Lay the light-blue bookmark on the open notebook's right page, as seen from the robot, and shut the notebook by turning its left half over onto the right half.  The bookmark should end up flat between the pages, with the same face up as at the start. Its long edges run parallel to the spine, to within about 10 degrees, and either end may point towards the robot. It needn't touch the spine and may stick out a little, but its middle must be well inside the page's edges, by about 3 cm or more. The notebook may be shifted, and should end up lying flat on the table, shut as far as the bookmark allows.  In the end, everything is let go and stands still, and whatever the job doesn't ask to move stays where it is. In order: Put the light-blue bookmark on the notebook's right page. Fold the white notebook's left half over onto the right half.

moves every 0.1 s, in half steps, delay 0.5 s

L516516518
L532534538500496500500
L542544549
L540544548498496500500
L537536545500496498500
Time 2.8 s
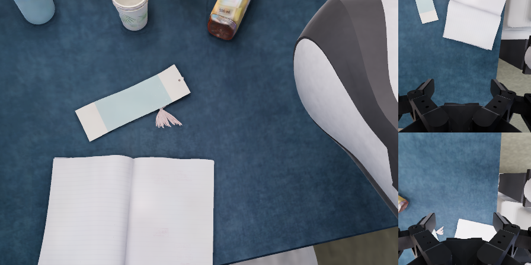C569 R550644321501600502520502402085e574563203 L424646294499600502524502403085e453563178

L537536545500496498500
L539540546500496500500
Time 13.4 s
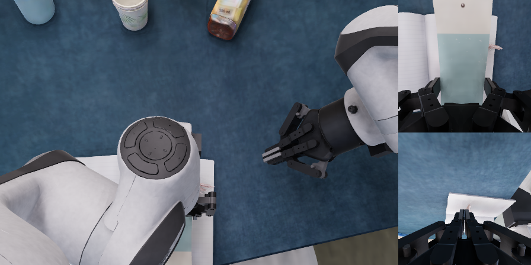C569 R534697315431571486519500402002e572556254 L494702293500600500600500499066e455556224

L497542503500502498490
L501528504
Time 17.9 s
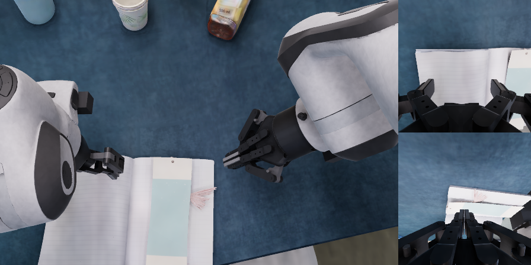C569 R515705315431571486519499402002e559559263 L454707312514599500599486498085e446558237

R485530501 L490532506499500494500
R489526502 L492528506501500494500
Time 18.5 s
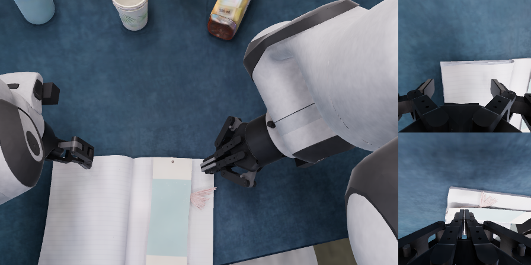C569 R508713315431571486519499402002e549563270 L445714316519598499598481498085e442562247

R500512500 L501508502
R500514500 L502510500
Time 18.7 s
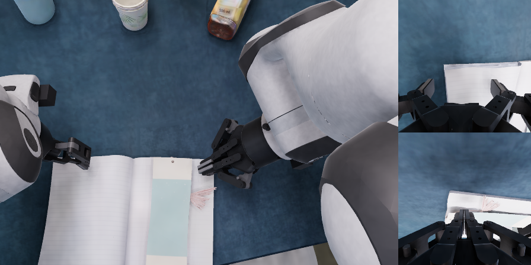C569 R507715315431571486519499402002e547565272 L445716316520598499598480498085e441563250

R498512501 L502512500
R500512502 L502508500
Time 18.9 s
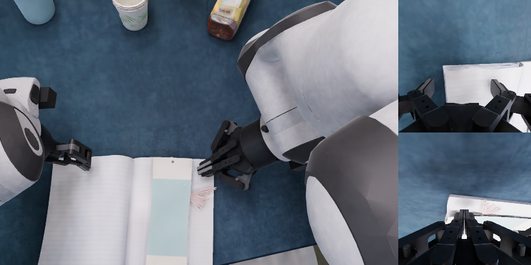C569 R507717315431571486519499402002e545566274 L444718316521598499598479498085e441564251

R500512502 L502504500
R500510502
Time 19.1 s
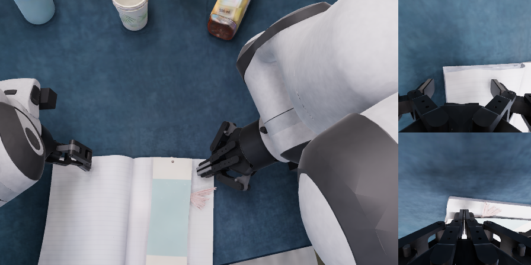C569 R507718315431571486519499402002e545566274 L444719316521598499598479498085e441565252

R500510500
R500510500
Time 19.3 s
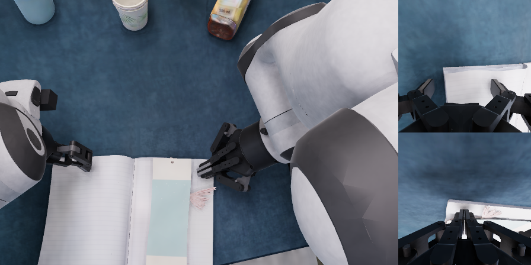C569 R507718315431571486519499402002e544567275 L444720316521598499598479498085e440566253

R500510500
R500510500
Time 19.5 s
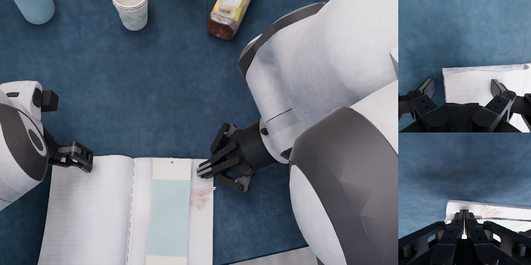C569 R507719315430570486519499402002e544567276 L444721316521598499598479498085e440566254

R500510500
R500510500
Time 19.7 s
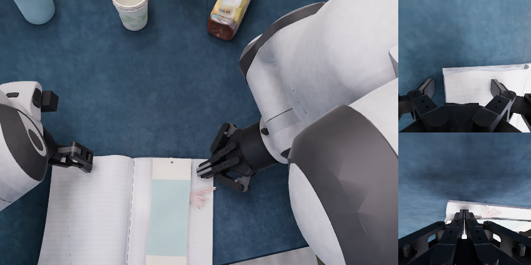C569 R507719315430570486519499402002e544567276 L444721316521598499598479498085e440566254

R500510500
R500510500
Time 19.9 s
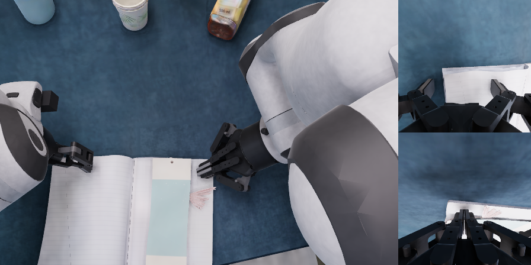C569 R507719315430570486519499402002e544567276 L445721316522598499598478498085e440566254

R500510500
R500510500
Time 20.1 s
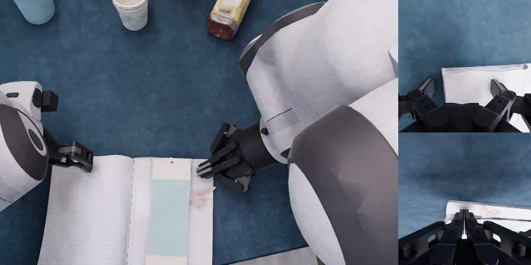C569 R507719315430570486519500402002e544567276 L445721316522598499598478498085e440566254

R500510500
R500512500 L501500496500498500495
R500512500 L500498492500496500495
R500512500 L499498494500496500477
R500512500 L501500494498498500480
R502512500 L502500500498500500483
R502512500 L504502499498502500491
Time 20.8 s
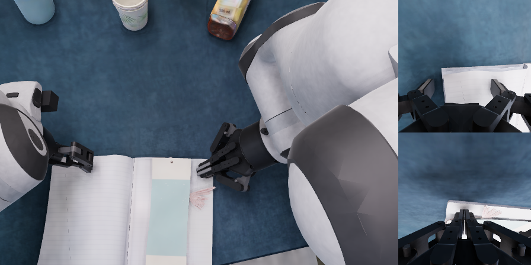C569 R507719315430570486519500402002e544567276 L445721316522598499598478498084e440566254

R502512500 L511502498
R500512500 L513500499
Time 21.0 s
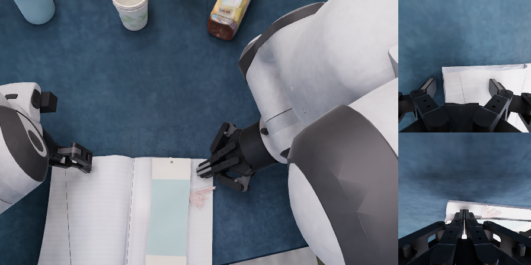C569 R507719315430570486519500402002e544567276 L444721315522598500598478500073e440565253

R500512500 L513498499
R500512500 L513496499
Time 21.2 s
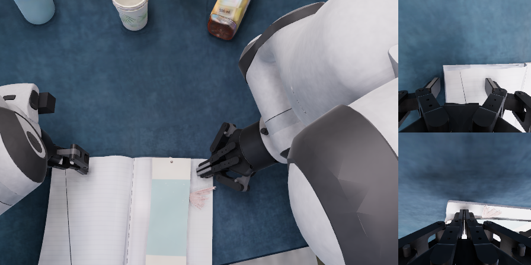C569 R507719315430570486519500402002e544567276 L443720316522598500598478500060e440565253

R500512500 L511486498
R500512500 L511480498
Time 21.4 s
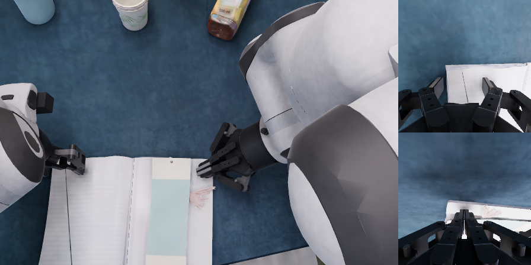C569 R507719315430570486519500402002e544567276 L443720315522598500598478499060e440565253

R500512500 L511468498
R500512498 L513462499
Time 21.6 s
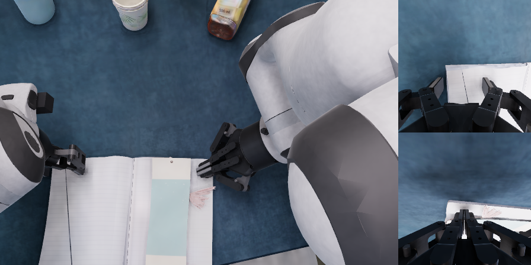C569 R507719315430570486519500402002e544567276 L443720315522598500598478499060e440565253

R500512498 L517456498
R500512498 L519452498
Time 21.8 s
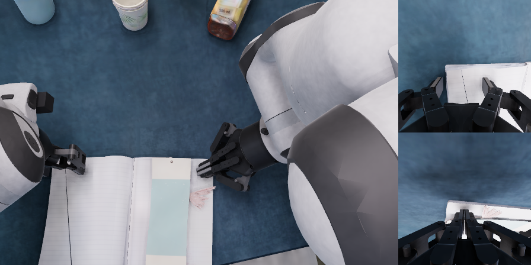C569 R507719315430570486519500402002e544567276 L443720315522598500598478499060e440565252

R500512498 L527444498
R500512498 L533438497498500501500
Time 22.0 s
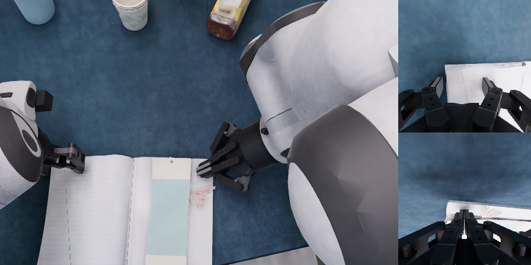C569 R507719315430570486519500402002e544567276 L443717316522598500598478499060e441563249

R500512498 L544440496499500514500
R500512498 L552444496498500526500
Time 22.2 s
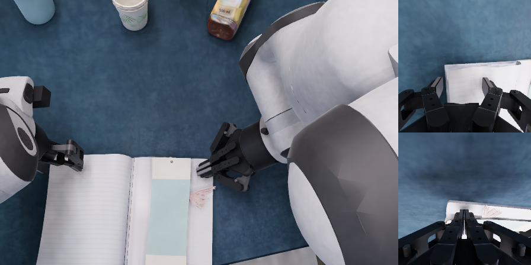C569 R507719315430570486519500402002e544567276 L444713316522598500598478499060e442561245

R500512498 L561454496498500534500
R500512498 L563458494498498534500
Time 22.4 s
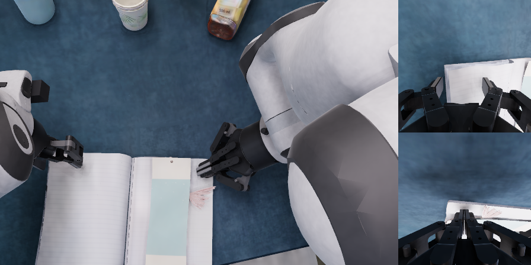C569 R507719315430570486519500402002e544567276 L446706316522598500598478499060e443559239

R500512498 L565470495498498534500
R500512498 L565476495499500533500
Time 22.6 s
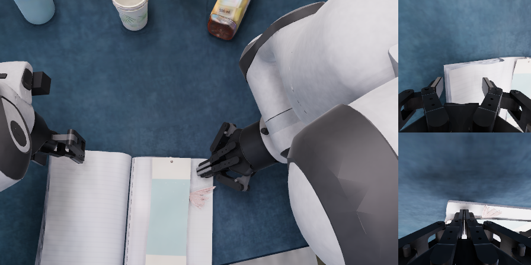C569 R507719315430570486519500402002e544567276 L448700316519598500598481499060e445557234

R500512498 L561486496497498532500
R500512498 L558494497499498533500
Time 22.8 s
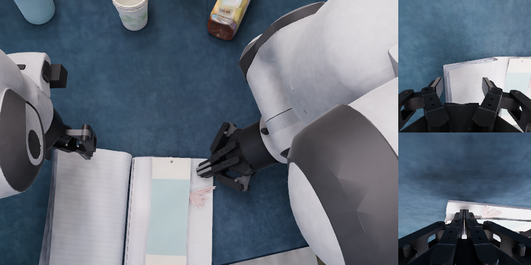C569 R507719315430570487519500402002e544567276 L455694316504600501600496499060e448556227

R522492501 L546502498498498528500
R542470506 L537506498498498524500
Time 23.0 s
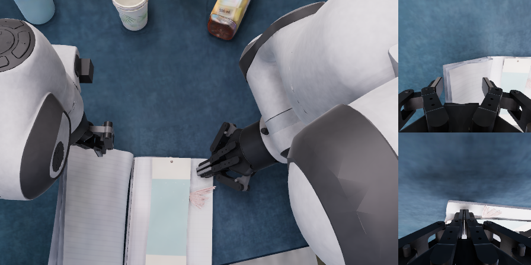C569 R507719315430570487519500402002e544567276 L460691316494600501600506499060e450556225

R558454507 L529508499500498518500
R558458514 L527508498501500523500
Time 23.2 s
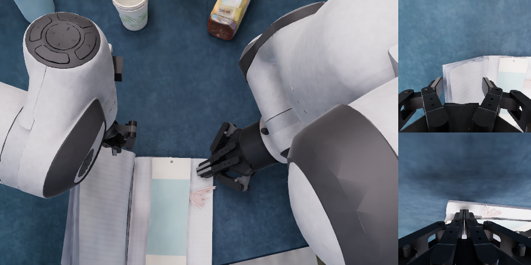C569 R507719315430570487519500402002e544567276 L467688316480598501598520499060e452556225

R562480516 L529506499500500525500
R563494519 L526504502500498525500
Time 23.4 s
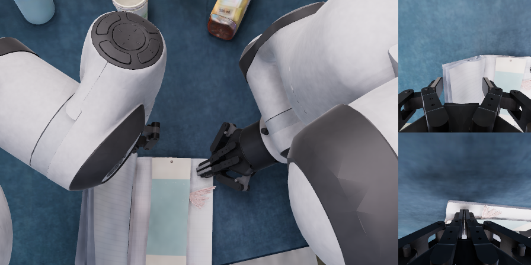C569 R507718315430570486519500402002e545566275 L471687315472596500596528499060e453556226

R562490523 L525504506499498522500
R562490523 L521506505501500523500
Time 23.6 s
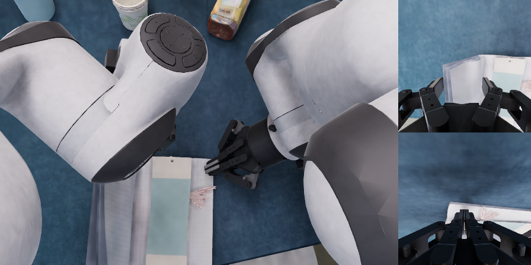C569 R515713317431571487518500402002e551563272 L474688315464593500593536499060e454557230

R562490525 L521508505501500523500
R564492525 L524506503501500523500
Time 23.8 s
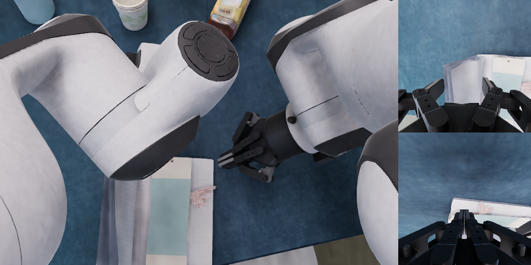C569 R521712319431571487518500402002e554563272 L477688315456590500590544499060e455558234

R564494523 L519504505501498523500
R562494523 L518504504501498523500
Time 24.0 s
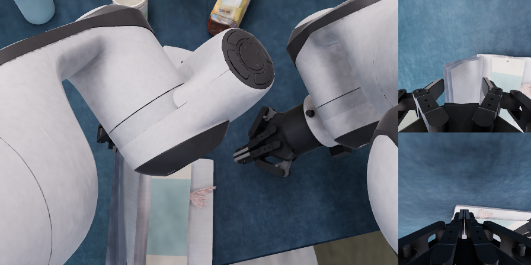C569 R526711320431571487518500402002e555563273 L479688315451587500587549499060e456559238

R562492523 L519500505501500521500
R562492525 L518498504501500521500
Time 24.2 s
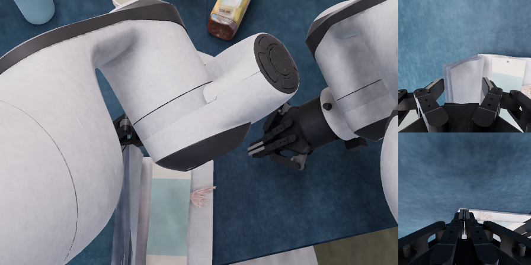C569 R533710323431571487518500402002e557563274 L482689315444583500583556498060e457561242

R562492523 L515496506502500519500
R564494523 L513498505504498511500
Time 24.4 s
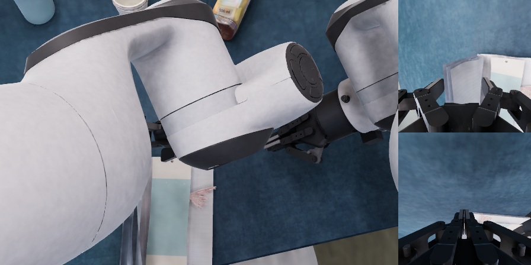C569 R539709326431571487518500402002e559563275 L484689315438579500579562499060e459563247

R564494523 L509498506
R562492525 L503498505
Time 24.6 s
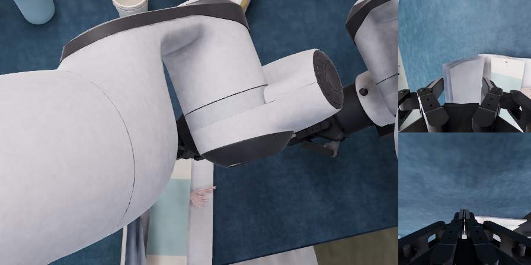C569 R546709328431571487518500402002e560564277 L486689315433574500574567498060e462566251

R562492523 L505514503500500498500
R564492523 L512528503499500494500
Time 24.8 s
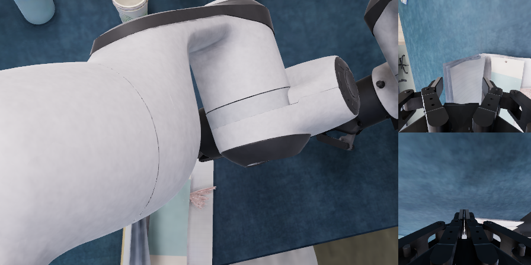C569 R554708332431571487518500402002e562565280 L488689314428569500569572498060e464568254

R562494523 L512538503500500492500
R562494525 L519544505503500488500
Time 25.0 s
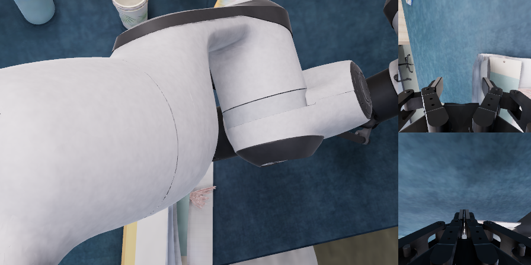C569 R559707334431571487518500402002e563566281 L489689315427569500569573499060e465569255

R562494525 L530550503502500484500
R553494520 L530556503502500482500
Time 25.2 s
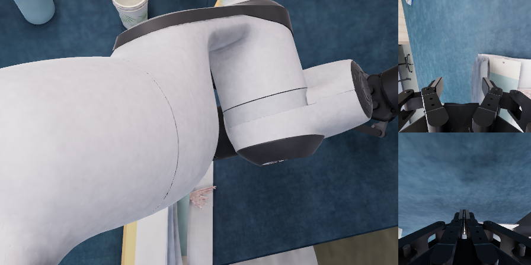C569 R567706337431571487518500402002e565568284 L490691315428570500570572499060e465570256

R540494513 L524556503502498484500
R515498506 L518550504501498488500
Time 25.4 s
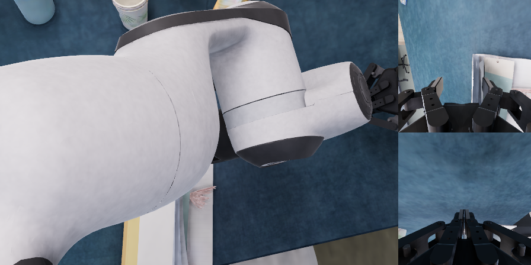C569 R572706339431571487518500402002e566570286 L491694315430572499572570498060e465570257

R504500501 L518546504502500490500
L518536504502500492500
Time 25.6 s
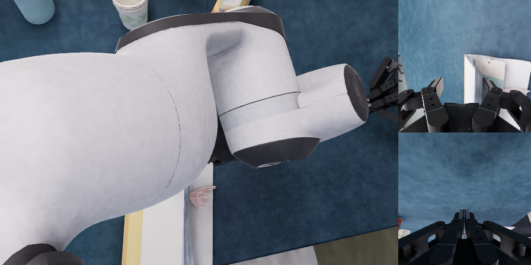C569 R579705341431572487518500402002e568572289 L495699315435576500576565498060e465572259

L518526504501500494500
L521512505
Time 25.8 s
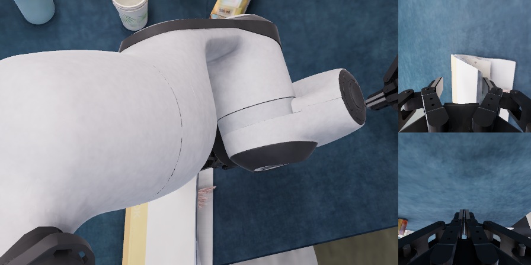C569 R584705343431571487518500402002e569573291 L498706315441581499581559499060e465574261

L532506505
L538500503
